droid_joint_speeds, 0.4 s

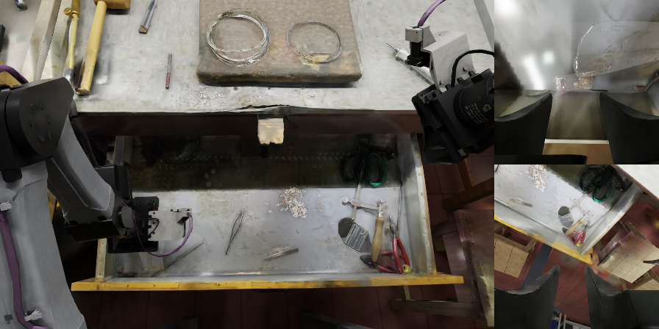R joints -5 91 67 -54 -8 -34, 291 -250 99, 21 13 -97, 50 -87 -1, 34. L joints 8 148 37 30 1 97, 251 299 -224, 16 0 -99, -99 -2 -16, 63. Camera 100 43 531, 37 -3 -93, -2 -100 2

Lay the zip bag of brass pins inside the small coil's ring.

[0.00, 0.00, 0.00, 0.00, 0.00, 0.00, 0.60, 0.01, 0.10, 0.06, 0.02, 0.00, -0.01, 0.26]
